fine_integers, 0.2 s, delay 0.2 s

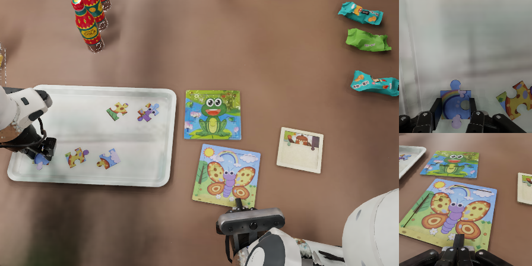R 216 -86 20, 76 11 -64, 14 -99 -1, 0. L 327 415 16, -1 0 -100, -5 -100 0, 40. Camera 8 -14 861, 42 3 -91, 4 -100 -1
21577,-8556,1993,-27814,-1912,-12989,0,32720,41458,1612,31398,-847,-81,3983

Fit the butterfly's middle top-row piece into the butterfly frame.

21209,-9065,208,-27981,-1793,-12967,0,32731,41456,1623,31397,-852,-87,6094
